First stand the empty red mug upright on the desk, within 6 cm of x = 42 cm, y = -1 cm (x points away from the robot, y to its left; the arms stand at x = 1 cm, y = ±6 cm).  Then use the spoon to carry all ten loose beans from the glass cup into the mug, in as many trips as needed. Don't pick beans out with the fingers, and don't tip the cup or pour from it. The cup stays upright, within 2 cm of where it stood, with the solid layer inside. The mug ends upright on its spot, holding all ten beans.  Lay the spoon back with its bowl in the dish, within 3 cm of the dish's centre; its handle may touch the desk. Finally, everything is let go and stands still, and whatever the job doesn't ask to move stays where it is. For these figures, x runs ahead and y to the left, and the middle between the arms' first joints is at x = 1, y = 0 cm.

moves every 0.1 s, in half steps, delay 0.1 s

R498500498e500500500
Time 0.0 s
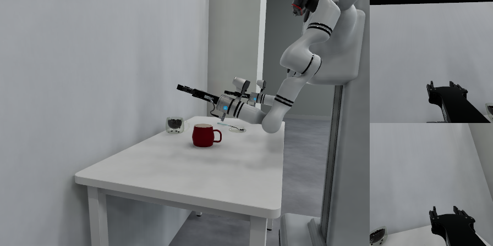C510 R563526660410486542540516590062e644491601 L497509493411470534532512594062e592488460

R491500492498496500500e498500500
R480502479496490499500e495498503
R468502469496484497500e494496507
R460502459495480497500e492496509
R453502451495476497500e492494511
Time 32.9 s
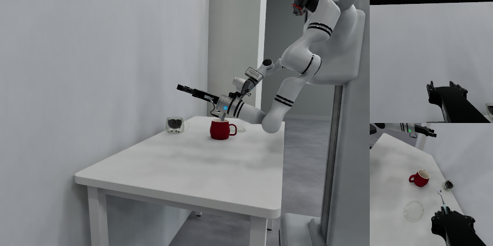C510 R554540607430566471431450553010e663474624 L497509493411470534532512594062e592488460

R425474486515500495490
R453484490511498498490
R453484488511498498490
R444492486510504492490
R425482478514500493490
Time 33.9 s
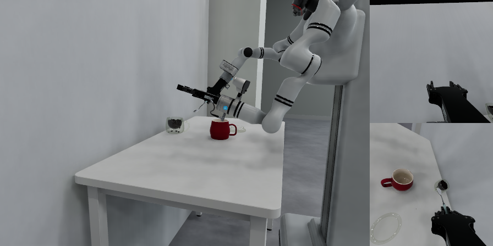C510 R524534602438578489428449547010e628469623 L497509493411470534532512594062e592488460

R437498479508500493490
R447498481507500495490
R461500482505500497490
R470502486503500496490
R474504488
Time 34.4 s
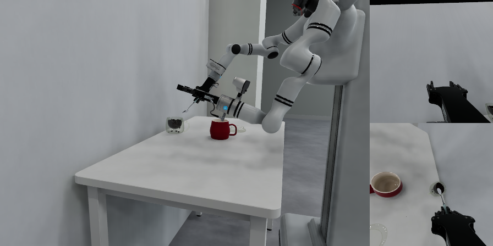C510 R513535600442581494426450546010e613465616 L497509493411470534532512594062e592488460

R476502489502498498490
R482502490
R484500490502500498490
R485502493
R489500492
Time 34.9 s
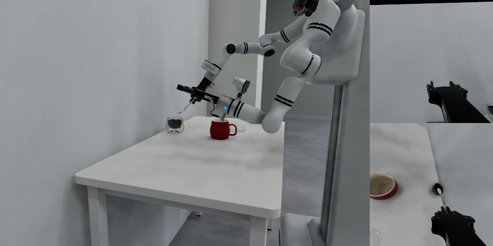C510 R508535599443582496426450545010e607463612 L497509493411470534532512594062e592488460

R491502494
R489504496500500498490
R491502496
R494498491
R499500494
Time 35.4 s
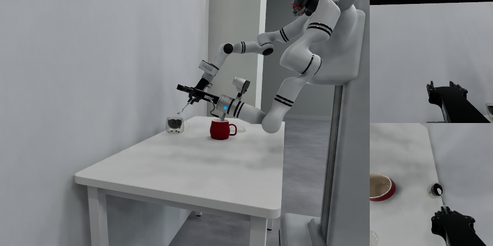C510 R506536599444583496425451544010e605462609 L497509493411470534532512594062e592488460

hold
hold
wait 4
R496498499504498501490
R494494499508494500490
R489490494515488499490
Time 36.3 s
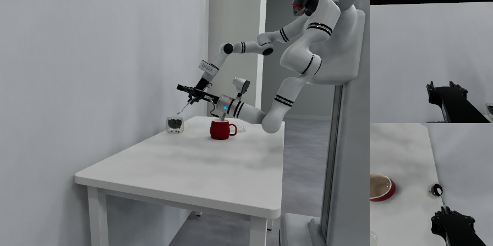C510 R506535598444583497424450542010e604461608 L497509493411470534532512594062e592488460

R485488495521484498490
R483486492527480497490
R482484490529478498490
R480486488529476498490
R482486488531476498490
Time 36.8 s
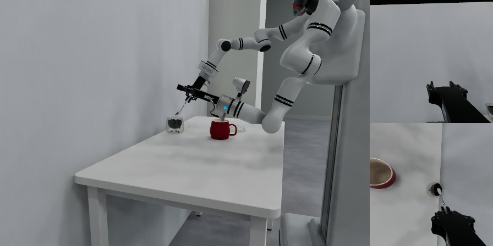C510 R502533597445583507418445515010e599457603 L497509493411470534532512594062e592488460

R484488487531476500490
R485490485531476500490
R487492485531476500490
R487492483531476500490
R489494483531476500490
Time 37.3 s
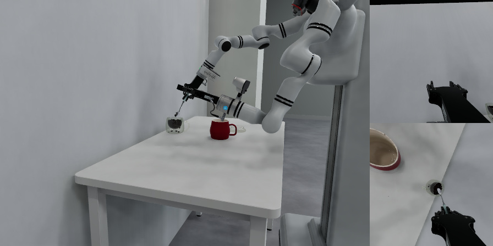C510 R499531594443580518418446481010e595455596 L497509493411470534532512594062e592488460

R492494482532476503490
R493498482532476505490
R496500481529476506490
R499502485529478506490
R500504488529478506490
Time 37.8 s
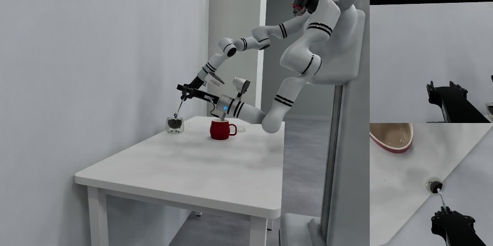C510 R497530590435571527428452450010e595457593 L497509493411470534532512594062e592488460

R497506493527480508490
R496506501523482507490
R493506513516486503490
R490506520510492502490
R487504532505498503490
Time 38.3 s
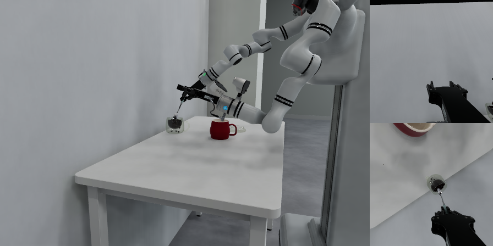C510 R495531591428563529438460432010e597460594 L497509493411470534532512594062e592488460

R489504532
R492504527
R493502525
R493502515
R492502511
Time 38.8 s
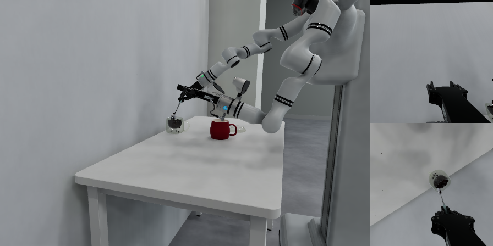C510 R493532597427562529439460432010e597460594 L497509493411470534532512594062e592488460

R493502503
R495504495
R498504489
R501504486
R504500480
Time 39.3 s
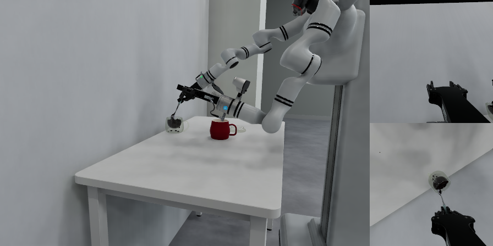C510 R492534596427562529439460432010e597461592 L497509493411470534532512594062e592488460

R507496477
R508496473
R508498473
R508500473
R508500471
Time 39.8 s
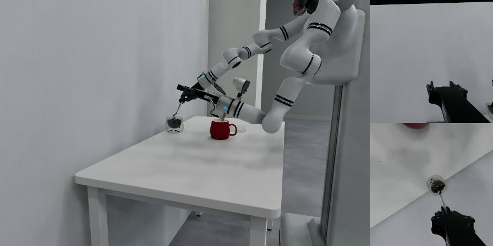C510 R495533590427562529438459433010e597461591 L497509493411470534532512594062e592488460

R508500473
R507500477
R502500488496500499490
R500498498494500499490
R499498516486504499490
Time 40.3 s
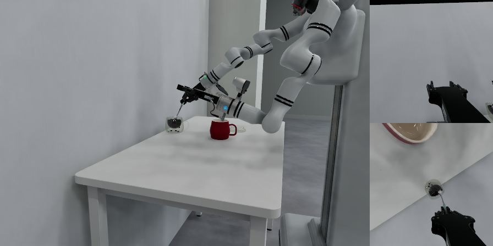C510 R496534585427563528438458433010e597461591 L497509493411470534532512594062e592488460

R498500528478508497490
R496502538472510498490
R496504538466510497490
R500510541464510497490
R499512543464512497490
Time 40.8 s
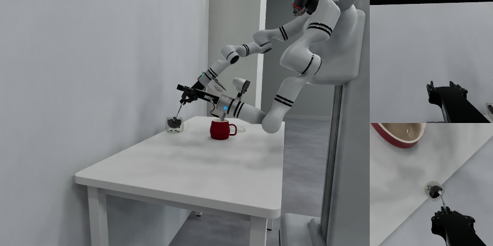C510 R496535590430570515434446448010e599460599 L497509493411470534532512594062e592488460

R502516539464514497490
R500514531464514499490
R501516525468512497490
R502516521470512498490
R502514511476508499490
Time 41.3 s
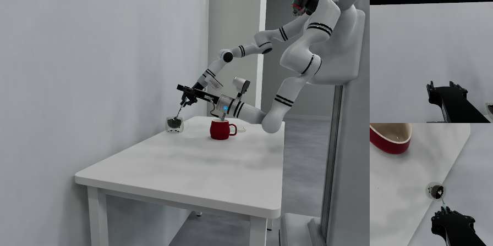C510 R496539598433575498428435475010e601460604 L497509493411470534532512594062e592488460

R504516503482506498490
R503512496490504498490
R502506492
R502502488
R502500488
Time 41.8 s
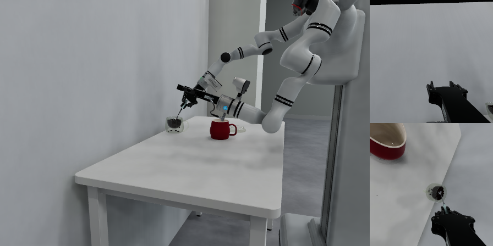C510 R496541597434575494427434483010e601462603 L497509493411470534532512594062e592488460

R506502489
R508502491
R507504495498502500490
R506504499496504499490
R508506502494506501490
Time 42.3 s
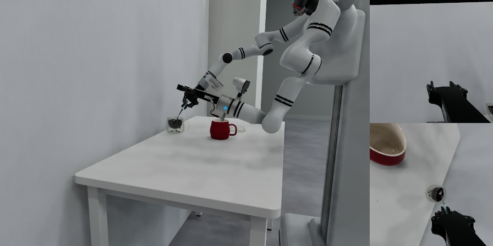C510 R497542595434575493427434485010e603463605 L497509493411470534532512594062e592488460

R507506506492508500490
R508508510490510500490
R507506508488510500490
R507504508488512500490
R507504508486514497490
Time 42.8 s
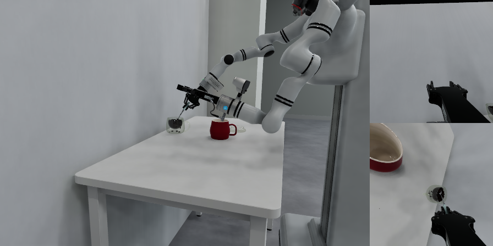C510 R499543595433574492426433497010e604464606 L497509493411470534532512594062e592488460

R505504507488512498490
R505504507486514497490
R507504506486514497490
R507504504486514497490
R507500504487516495490
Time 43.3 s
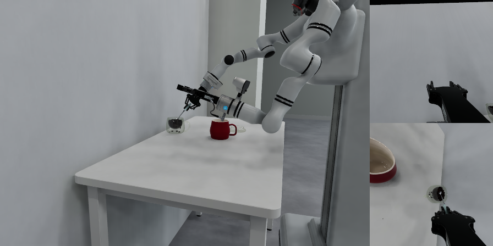C510 R501544596434574491425436516010e606465607 L497509493411470534532512594062e592488460

R507500506487516495490
R505496505486514497490
R507496508484516497490
R508494510486516497490
R508492512488516498490
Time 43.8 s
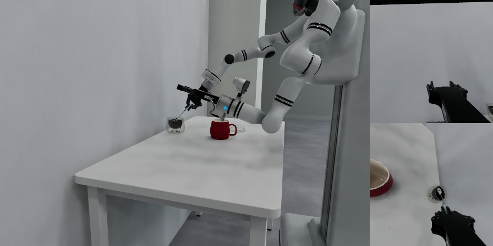C510 R503544596435576490427442537010e607465609 L497509493411470534532512594062e592488460

R510490519494510499490
R510490522
R510494522500502500490
R508494518
R507494516498504500490
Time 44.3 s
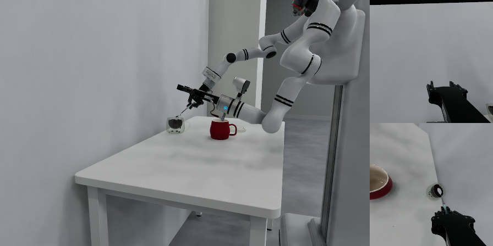C510 R505542600435576490428444541010e609465612 L497509493411470534532512594062e592488460

R507494516
R507494516498502502490
R505494513
R502498509
hold
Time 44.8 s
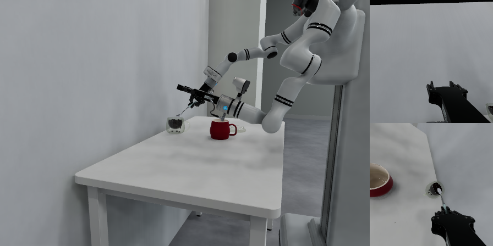C510 R506541602435575490429444544010e611465614 L497509493411470534532512594062e592488460

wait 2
R496494499504498499490
R492490498509496498490
R486484497517490497490
R484482497521486496490
R483478492528482494490
